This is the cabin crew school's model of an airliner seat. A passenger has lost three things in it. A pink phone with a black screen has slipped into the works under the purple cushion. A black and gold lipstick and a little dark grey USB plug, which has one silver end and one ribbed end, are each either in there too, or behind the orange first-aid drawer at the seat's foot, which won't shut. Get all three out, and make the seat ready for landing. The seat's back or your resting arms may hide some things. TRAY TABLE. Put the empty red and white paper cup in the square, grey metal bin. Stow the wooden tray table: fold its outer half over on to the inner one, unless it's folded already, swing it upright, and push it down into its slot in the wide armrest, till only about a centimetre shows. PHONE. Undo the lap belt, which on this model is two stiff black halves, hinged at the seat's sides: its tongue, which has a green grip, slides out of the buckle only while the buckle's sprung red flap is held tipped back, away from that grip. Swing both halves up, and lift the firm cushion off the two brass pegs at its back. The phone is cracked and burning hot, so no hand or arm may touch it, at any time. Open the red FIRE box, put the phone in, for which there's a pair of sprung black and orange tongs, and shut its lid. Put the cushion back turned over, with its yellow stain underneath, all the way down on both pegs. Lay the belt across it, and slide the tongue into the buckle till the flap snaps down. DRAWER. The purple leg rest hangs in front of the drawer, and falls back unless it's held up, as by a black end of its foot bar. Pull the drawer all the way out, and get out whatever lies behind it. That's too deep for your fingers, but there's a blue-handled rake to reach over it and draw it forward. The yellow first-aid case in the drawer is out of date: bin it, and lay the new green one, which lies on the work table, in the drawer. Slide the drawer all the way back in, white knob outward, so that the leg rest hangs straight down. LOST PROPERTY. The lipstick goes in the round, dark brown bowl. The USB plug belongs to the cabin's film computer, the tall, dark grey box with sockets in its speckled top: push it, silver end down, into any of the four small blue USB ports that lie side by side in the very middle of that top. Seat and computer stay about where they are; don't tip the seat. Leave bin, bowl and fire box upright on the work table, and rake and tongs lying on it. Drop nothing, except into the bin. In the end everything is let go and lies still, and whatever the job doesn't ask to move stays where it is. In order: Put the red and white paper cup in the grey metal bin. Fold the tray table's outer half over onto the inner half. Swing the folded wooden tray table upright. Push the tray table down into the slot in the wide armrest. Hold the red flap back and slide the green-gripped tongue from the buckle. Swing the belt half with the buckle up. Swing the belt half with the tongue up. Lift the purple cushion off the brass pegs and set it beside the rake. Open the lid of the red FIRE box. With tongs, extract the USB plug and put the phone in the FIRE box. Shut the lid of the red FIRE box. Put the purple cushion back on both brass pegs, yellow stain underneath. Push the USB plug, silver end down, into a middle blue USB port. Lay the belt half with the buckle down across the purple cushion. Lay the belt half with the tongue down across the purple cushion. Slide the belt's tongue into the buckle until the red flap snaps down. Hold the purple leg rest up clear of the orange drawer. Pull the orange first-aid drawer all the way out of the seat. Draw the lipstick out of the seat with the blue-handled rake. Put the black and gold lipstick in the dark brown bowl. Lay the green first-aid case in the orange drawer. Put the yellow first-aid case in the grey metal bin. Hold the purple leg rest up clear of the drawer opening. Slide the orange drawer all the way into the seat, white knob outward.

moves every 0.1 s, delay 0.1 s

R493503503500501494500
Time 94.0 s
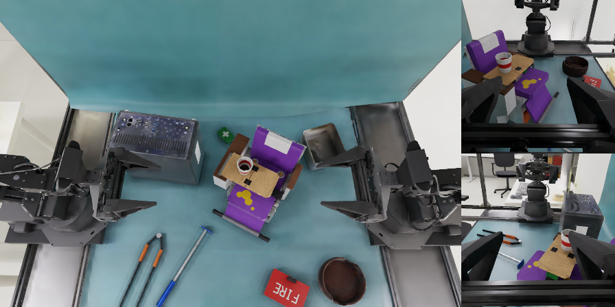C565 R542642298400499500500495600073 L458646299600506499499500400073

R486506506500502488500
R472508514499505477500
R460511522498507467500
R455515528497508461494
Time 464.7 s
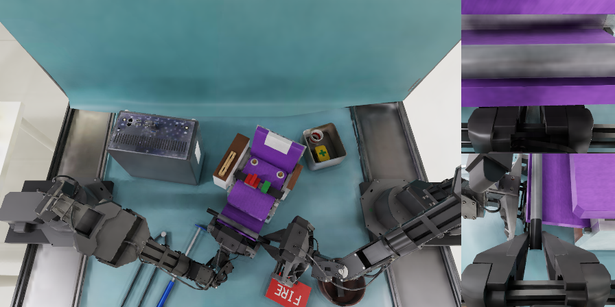C565 R517692276431564534546501589012 L509713301549524584586501449006

L502498519
L502496516
L502496512
L502495514
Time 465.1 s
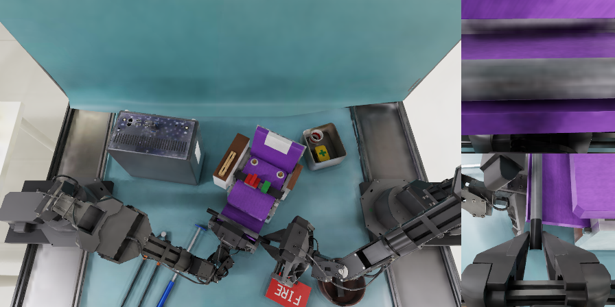C565 R517692276431564534546501589012 L509714304548524584586502450006

L502495513
L502494515
L502494516
L502493516
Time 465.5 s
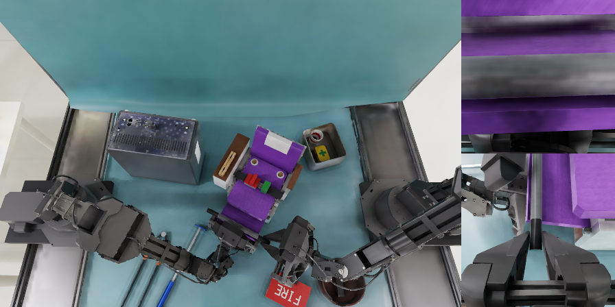C565 R517692276431564534546501589012 L510714304549525583586502449006

L502493516
L502493516499498498500
L502493516499497498500
L502492515499497498500
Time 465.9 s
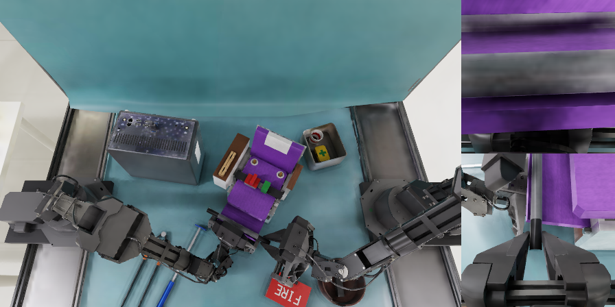C565 R517692276431564534546501589012 L510715304550525583585502448006

L502492515499497498500
L502493515499497498500
L502493515499497499500
L501493516499497499500
L502492516499497498500
L502492516499496498500
L502491516499496498500
L501492516499496498500
L501492516499496498500
L502492516499496498500
L502492516499496498500
L501492516499496498500
L501492516499496498500
L501492516499496498500
L502491516499496498500
L502492516499496498500
L502491516499496498500
L502491516499496498500
L501492516499496498500
L501492516499496498500
R499501500 L500492511499496498500
R497500500 L498492506499496498500
R498501500 L494490493500496498500
R497500500 L492489479500496498500
R497500500 L490488465
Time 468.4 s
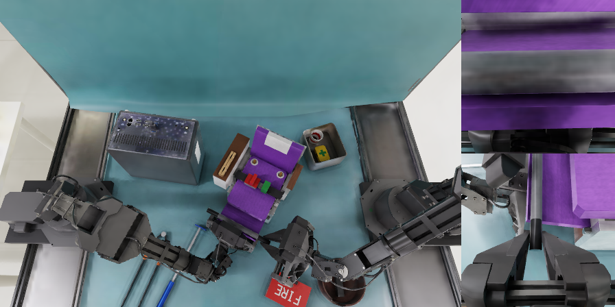C565 R517693276431564534545501589012 L507714303546524585588502452006

R497500500 L489488456
R497500500 L483485453497500499500
R497500500 L478482452496500500500
R497500500 L476479454496500499500
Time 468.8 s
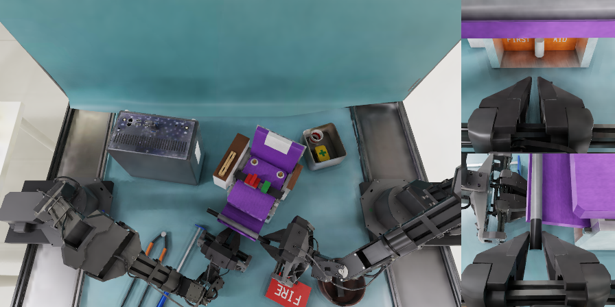C565 R517693276431564534545501589012 L500712288546526585588502452006

R497500500 L476479455496500500500
R497500500 L481483468497499500500
R497500500 L488486478
R498500500 L496489489
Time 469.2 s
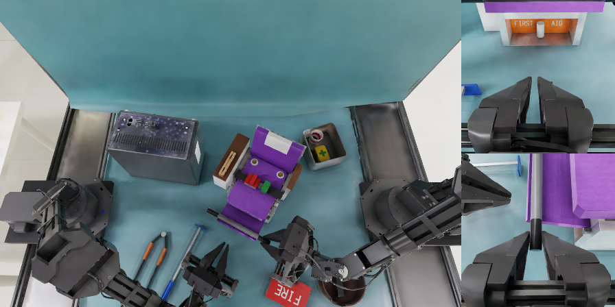C565 R517693276431564534545501589012 L491709275546528584588502452006

R497500500 L502490496
R498501500 L504491497
R498500500 L504491498
R497500500 L505491498
R497500500 L505491498
R497500500 L505491498
R497500500 L505491498
R497500500 L505491498
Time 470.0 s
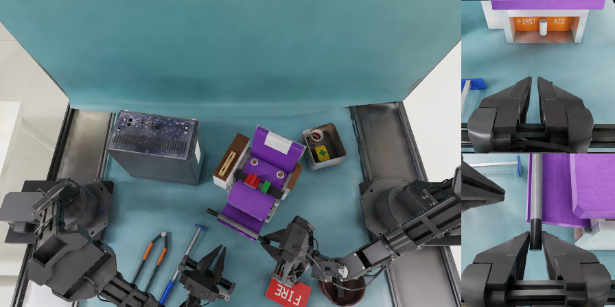C565 R517693276431564534545501589012 L491708274545528585588502452006

R497500500 L503493499
R497500500 L502495500
R497500500 L501498500
R497500500
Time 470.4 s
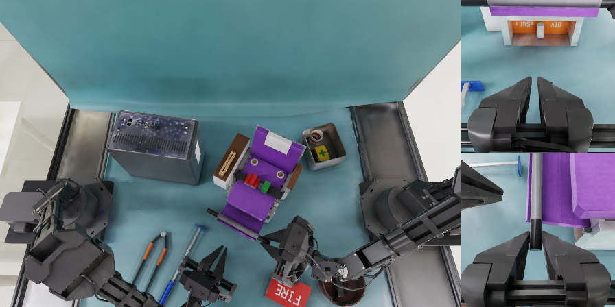C565 R517693276431564534545501589012 L492706274546528584588501452006

R498500500
R498500500
R498500500 L504501505
R498500500 L507502510
R498500500 L516507523501500499510
R498500500 L522511535502500499510
R498500500 L524516542503500499514
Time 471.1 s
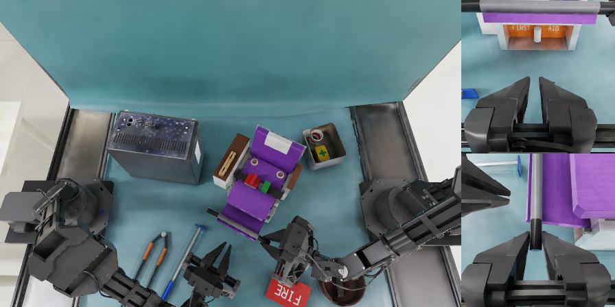C565 R517693276432564534545501589012 L497706279547528584587499452014

R498500500 L524521545503500500509
R498500500 L521520540503500501508
R498500500 L518518535
R498500500 L515513529
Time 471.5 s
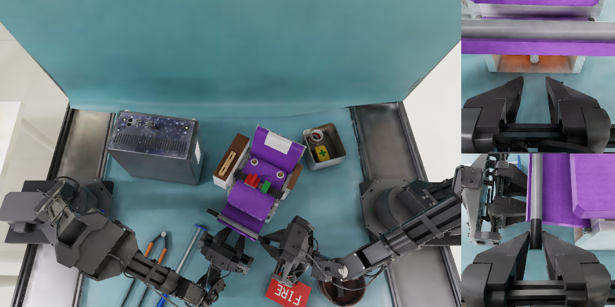C565 R517693276432564534545501589012 L505710293546525585588500452026

R498500500 L513512526
R498500500 L511510522
R498500500 L509509520
R498500500 L507509517
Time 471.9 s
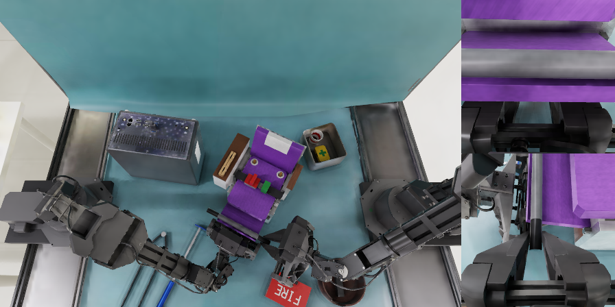C565 R517693276432564534545501589012 L509711301547525585588499452026

R498500500 L507508516
R498500500 L505508513
R498500500 L504508510
R498500500 L501508506
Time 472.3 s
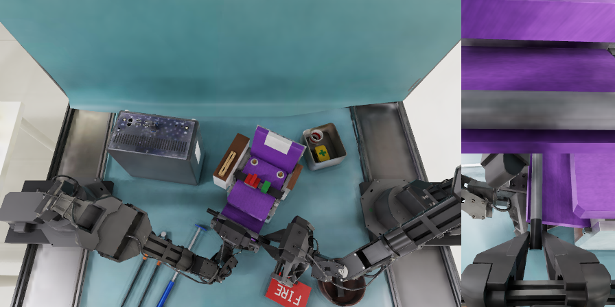C565 R517693276432564534545501589012 L511711305547525585588499452026

R498500500 L500508503
R498500500 L499508504
R498500500 L499508504
R498500500 L499508504
R498500500 L499508504
R498500500 L499508504
R498500500 L499508504
R498500500 L499508504
R498500500 L499506503
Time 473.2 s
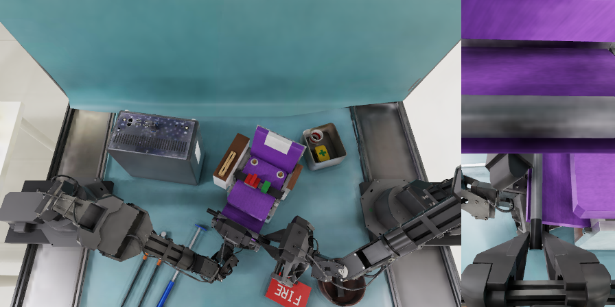C565 R517693276432564534545501589012 L512713305547525585587500452026

R498500500 L500504502
R498500500 L499502502
R498500500 L500501502
R498500500 L500501502
R498500500 L499502502
R498500500 L499502502
R498500500 L500501502
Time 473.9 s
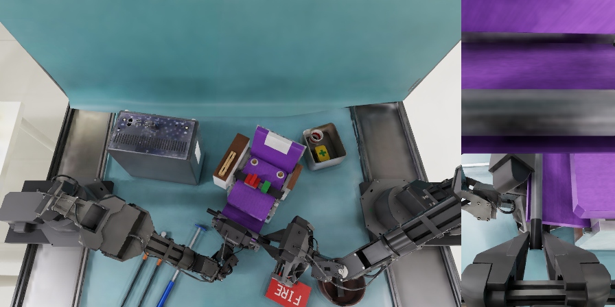C565 R517693276432565534545501589012 L512713305547525585587500452026

R498500500 L500501502
R498499500 L499501502
R498499500 L500500502
R498499500
L500500502
R498499500 L500500502
L499500502
R498499500 L500500502
R498499500 L500500502500500500480
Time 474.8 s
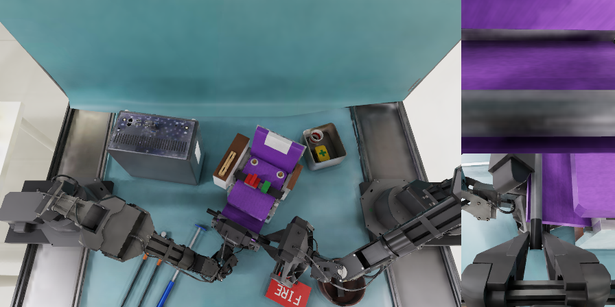C565 R517693276432565535546501589012 L511714305547525585587500451026

R498499500 L500500502500500500480
L499500500500499500490
R499499501 L498500498500499500495
R499499501 L497499495500500500495
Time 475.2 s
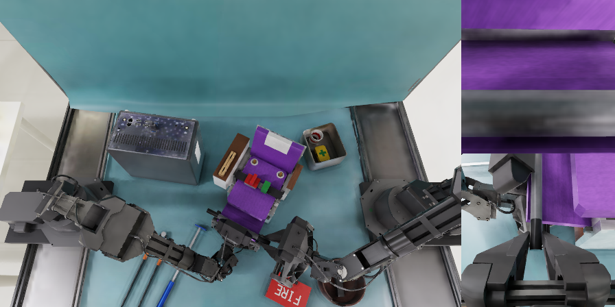C565 R517693276432565535546501589012 L511714305547525585588500452012

R498498500 L496500493500500500495
R498498500 L496500491
R499499501 L496499491
R499499501 L496500492
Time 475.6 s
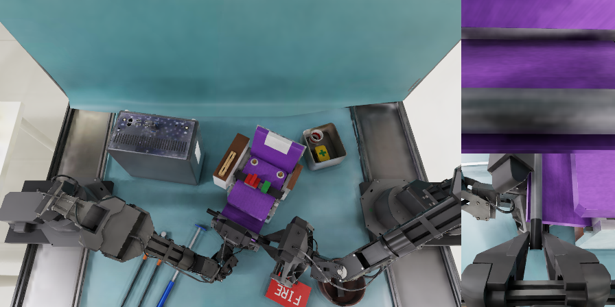C565 R517693276432565535546501589012 L511714305546525585588500452012

R498499501 L497500493
R499499501 L497500494
R498498501 L497500494
R499498501 L497500494
R499498501 L499500495
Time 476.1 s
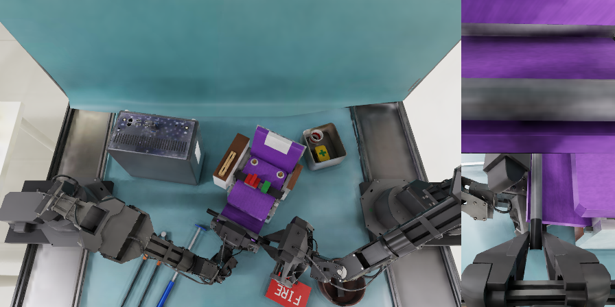C565 R517693276432565535546501589012 L510714304546525585588500452012

R499498501 L499500496
R498498501 L499500497
R498498501 L499500497
R499498501 L499500497
R499498501 L499500496
R499498501 L499500496
R498498501 L499500497
R498498501
R499498501
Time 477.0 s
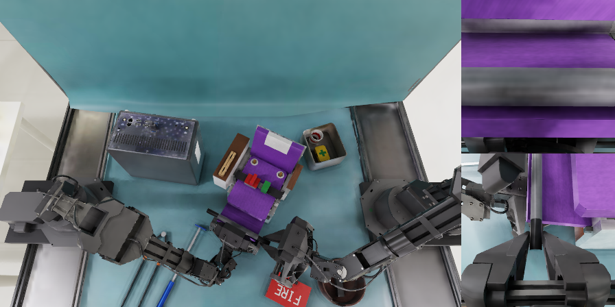C565 R517693276432565535546501589012 L510714303546525585588500452013

R498498501
R499498501
R499498501
R498498501
R499498501
R499498501
R499498501
R498498501
R499498501
hold
R500498501 L499499499
R501499501 L499499498
L499499497
L499500498
L500500497
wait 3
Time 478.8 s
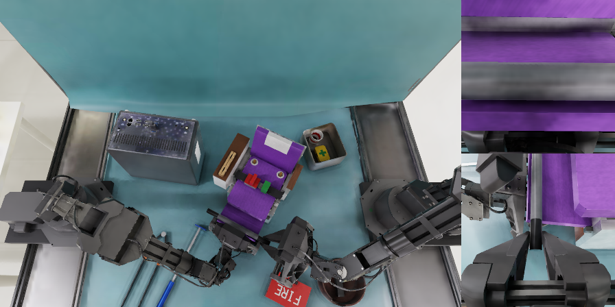C565 R517693276432565534546501589012 L510714303546525585588501452013

L500500498500500500516
L501500498500500500516
L501499499500500500511
hold
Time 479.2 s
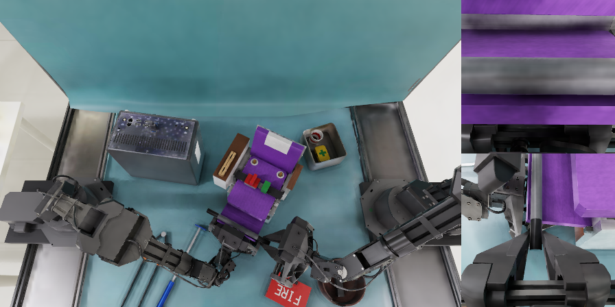C565 R517693276432565534546501589012 L510714302546525585588501452027

hold
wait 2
L498499495
L495498489
L489496477
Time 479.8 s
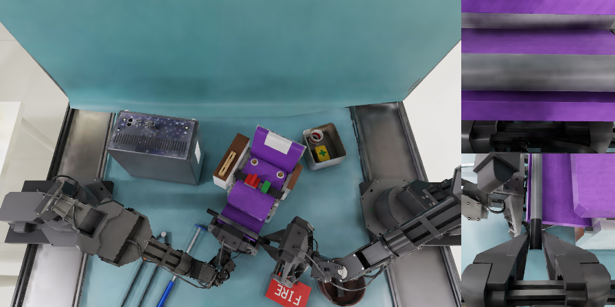C565 R517693276432564534546501589012 L509714301546525585588501453027

L483493466
L475489457499501500500
L470485453498501501500
L469483453497500501500
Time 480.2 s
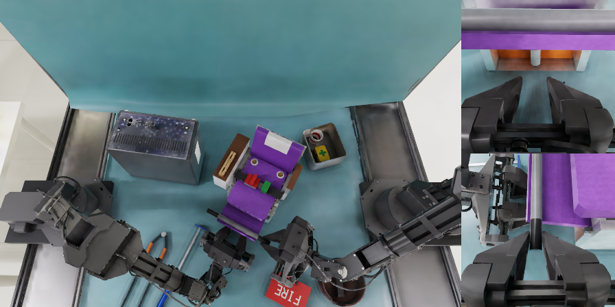C565 R517693276432564534546501589012 L501711288546526585588501452027

L470483455497500501500
L477487467
L483490478498500501500
L491494491
